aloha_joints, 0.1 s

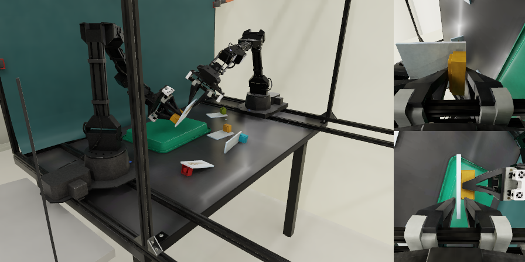R joints 14 29 -23 -32 67 -4, -37 103 193, 40 42 -81, 77 32 55, 13. L joints 34 5 38 -59 75 -128, 13 139 138, -78 -33 -53, 55 5 -83, 22. Camera -745 899 493, 61 -71 -36, -76 -65 0
[0.595, 0.093, 0.657, -1.024, 1.317, -2.241, 0.36, 0.244, 0.505, -0.400, -0.561, 1.167, -0.070, 0.22]

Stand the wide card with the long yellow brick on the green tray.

[0.591, 0.093, 0.657, -1.024, 1.316, -2.241, 0.00, 0.244, 0.506, -0.394, -0.563, 1.162, -0.067, 0.00]
